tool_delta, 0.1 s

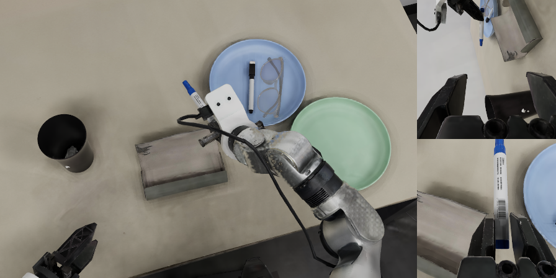R 13 858 344, -37 73 58, 84 0 54, 13. L -178 797 133, 53 32 78, -17 95 -26, 54. Camera 942, 0 94 35, 100 0 0

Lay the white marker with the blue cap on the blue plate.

R513539510483503517487 L500500500500500500501
